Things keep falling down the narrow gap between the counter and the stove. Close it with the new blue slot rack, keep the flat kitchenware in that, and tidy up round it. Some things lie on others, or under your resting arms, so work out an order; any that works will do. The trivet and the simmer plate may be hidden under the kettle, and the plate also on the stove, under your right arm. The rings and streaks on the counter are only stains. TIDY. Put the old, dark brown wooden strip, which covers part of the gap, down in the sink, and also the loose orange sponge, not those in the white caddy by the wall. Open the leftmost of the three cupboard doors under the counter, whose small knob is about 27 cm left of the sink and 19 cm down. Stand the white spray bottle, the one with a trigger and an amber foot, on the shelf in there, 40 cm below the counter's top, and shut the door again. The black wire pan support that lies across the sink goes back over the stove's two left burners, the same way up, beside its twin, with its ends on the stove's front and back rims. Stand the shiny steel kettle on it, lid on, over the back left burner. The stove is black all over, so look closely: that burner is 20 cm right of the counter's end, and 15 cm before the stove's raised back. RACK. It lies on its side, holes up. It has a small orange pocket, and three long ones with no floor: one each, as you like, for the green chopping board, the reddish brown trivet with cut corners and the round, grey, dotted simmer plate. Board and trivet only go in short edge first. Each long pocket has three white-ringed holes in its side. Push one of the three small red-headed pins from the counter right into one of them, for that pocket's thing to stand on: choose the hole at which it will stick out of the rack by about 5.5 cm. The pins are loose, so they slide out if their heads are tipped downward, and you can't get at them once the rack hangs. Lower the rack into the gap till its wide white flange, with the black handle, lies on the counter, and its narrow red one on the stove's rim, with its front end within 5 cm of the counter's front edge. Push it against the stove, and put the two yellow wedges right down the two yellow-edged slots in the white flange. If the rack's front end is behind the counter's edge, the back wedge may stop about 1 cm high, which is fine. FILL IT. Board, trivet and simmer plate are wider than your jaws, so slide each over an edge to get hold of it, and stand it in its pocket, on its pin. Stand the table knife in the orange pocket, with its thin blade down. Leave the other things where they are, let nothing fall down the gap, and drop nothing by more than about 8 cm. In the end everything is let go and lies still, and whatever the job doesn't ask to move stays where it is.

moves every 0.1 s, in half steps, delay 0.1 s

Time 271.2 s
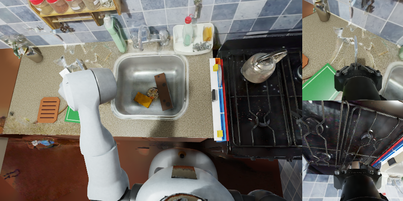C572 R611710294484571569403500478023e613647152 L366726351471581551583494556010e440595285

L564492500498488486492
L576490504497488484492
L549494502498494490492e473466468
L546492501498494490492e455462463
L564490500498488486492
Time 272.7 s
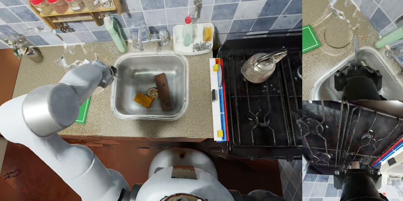C572 R611710294484571569403500478023e613647152 L412721350489592537558476578010e423578266

L545488504499494492492e452500484
L562486501498488486492
L578482503497490484492
L544488505499494492492
L544488505500492491492e473504494
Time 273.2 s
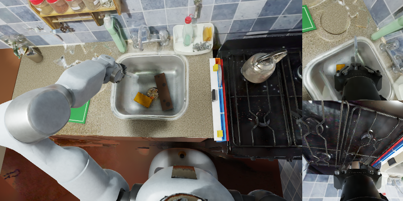C572 R611710294484571569403500478023e613647152 L426718349496594534549472583010e418578264

L559486500499488487492e469506494
L574482500497490484492
L549488502498494490492
L544488505499492492492
L560486502497490488492e486508504
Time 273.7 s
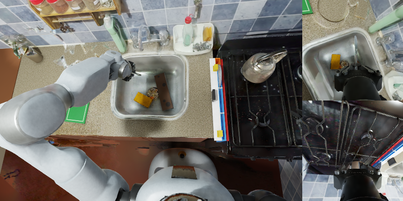C572 R611710294484571569403500478023e613647152 L439716349502595531538470587010e415578264

L573484503498490486492e483510505
L545490504500492489492
L545490502498494490492
L558488503495490485492
L571484508497488484492
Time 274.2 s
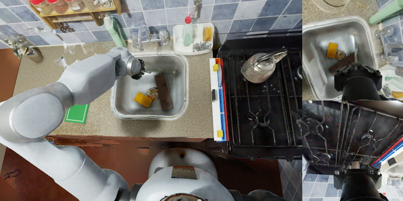C572 R611710294484571569403500478023e613647152 L455713349512595529528469591010e414580265

L544490507498492490492
L544490507498494490492
L559486509496490486492
L570484511497488484492e492516517
L545488509498492490492e488516512
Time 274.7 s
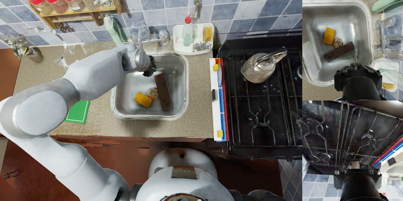C572 R611710294484571569403500478023e613647152 L471709350521594528514469594010e415582268

L543490509497492488492
L559484515497488484492
L569482518496488482492
L545488513497494488492
L543490514499492487492
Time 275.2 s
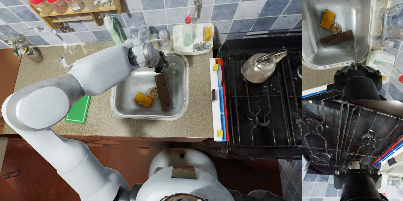C572 R611710294484571569403500478023e613647152 L483707353530592527504471596010e414585272

L559486515497488484492
L569484518496488482492
L544488516498494490492
L541488515497492488492
L558484518496488482492e494526522
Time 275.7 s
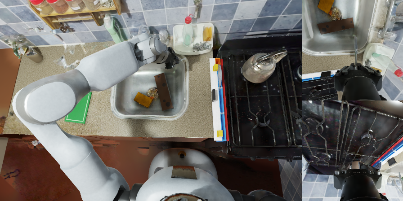C572 R611710294484571569403500478023e613647152 L497704356540588527491475596010e416589276

L568484520496488482492e496530526
L543488514497492488492
L544486516499492487492
L559484520496488482492
L569484518496488480492
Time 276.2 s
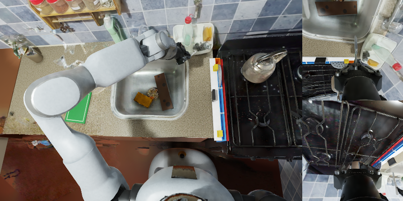C572 R611710294484571569403500478023e613647152 L512701360550582528478480596010e416594281

L541490515499492487492
L543490514499492487492
L561484519496488482492
L572482519496488480492
L543486514499494487492e500530520
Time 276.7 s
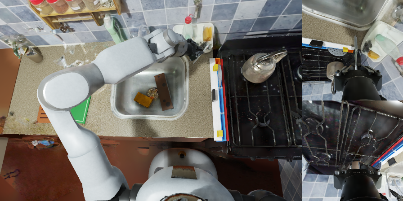C572 R611710294484571569403500478023e613647152 L527697364559575531466488593010e419600286

L543488514499494487492e498532521
L557484521496488482492
L570482520496486480492
L543486514499492487492
L535494511499494487492
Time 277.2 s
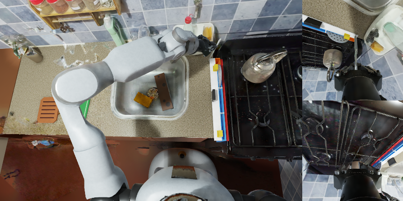C572 R611710294484571569403500478023e613647152 L540694367565568534458495591010e422607291

L540498515498492486492e504536520
L541502508497492488492e506540519
L530498509499494492492
L515506504
L504514505
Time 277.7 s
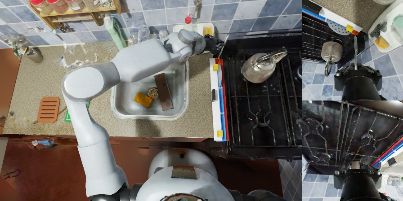C572 R611710294484571569403500478023e613647152 L548695369569562537453500588010e423614294

L501518502
L501516502e492524508
L501514502e491526508
L499514503
L498510505
